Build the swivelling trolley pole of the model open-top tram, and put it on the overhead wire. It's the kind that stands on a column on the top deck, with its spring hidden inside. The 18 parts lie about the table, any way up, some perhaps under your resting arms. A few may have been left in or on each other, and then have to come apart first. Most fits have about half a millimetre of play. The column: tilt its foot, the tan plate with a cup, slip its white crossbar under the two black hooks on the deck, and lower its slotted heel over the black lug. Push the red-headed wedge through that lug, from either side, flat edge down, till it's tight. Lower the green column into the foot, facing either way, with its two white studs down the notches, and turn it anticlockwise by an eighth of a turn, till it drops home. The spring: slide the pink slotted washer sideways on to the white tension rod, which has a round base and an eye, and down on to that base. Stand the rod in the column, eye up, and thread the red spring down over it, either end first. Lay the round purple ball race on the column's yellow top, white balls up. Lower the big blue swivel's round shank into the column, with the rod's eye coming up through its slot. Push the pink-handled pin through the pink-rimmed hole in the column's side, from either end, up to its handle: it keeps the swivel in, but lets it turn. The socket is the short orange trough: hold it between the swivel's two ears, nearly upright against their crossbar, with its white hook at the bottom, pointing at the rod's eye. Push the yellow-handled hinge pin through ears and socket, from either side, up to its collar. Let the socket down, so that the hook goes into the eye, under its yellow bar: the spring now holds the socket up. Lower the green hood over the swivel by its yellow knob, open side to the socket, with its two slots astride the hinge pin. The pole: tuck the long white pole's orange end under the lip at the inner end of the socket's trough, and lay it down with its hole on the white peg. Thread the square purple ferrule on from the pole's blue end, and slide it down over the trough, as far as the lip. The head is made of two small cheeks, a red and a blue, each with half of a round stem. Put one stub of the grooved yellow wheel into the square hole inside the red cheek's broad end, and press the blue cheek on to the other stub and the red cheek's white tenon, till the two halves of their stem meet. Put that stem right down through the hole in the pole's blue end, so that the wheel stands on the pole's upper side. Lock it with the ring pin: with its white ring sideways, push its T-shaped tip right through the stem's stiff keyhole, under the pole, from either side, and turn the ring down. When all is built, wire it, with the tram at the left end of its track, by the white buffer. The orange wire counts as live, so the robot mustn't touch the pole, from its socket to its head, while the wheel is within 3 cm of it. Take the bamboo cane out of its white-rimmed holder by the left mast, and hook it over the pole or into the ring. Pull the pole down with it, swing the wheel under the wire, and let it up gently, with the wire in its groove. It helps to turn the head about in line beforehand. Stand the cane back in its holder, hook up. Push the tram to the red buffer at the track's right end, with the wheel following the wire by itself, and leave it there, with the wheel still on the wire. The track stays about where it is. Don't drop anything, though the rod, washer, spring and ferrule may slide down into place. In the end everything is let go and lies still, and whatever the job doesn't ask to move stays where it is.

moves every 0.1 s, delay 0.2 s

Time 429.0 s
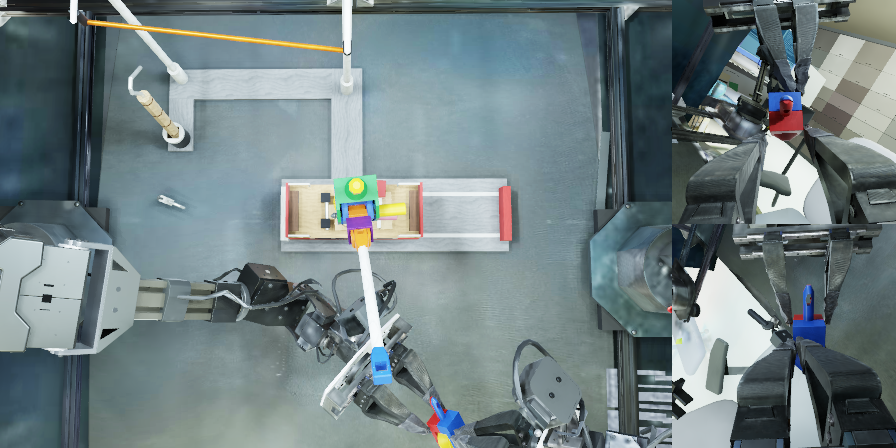C585 R527658204426568500557562555000 L524666205577470443438443446025

R498513509503502497500 L506469517497497495490
R498512508503502497500 L506468517497496495490
R498512509503502497500 L506468517497496494490
R498512509502502497500 L506469517497496495490
